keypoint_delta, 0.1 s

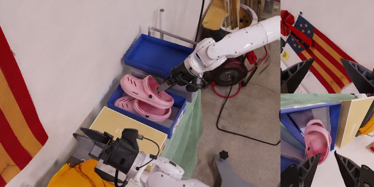R 77 1103 855, -67 74 -6, -48 -49 -73, 45. L -161 818 478, -87 -27 42, 8 75 66, 84. Camera 1469, 0 80 60, 100 0 0

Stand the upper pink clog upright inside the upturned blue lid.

R488516500496498495500501503
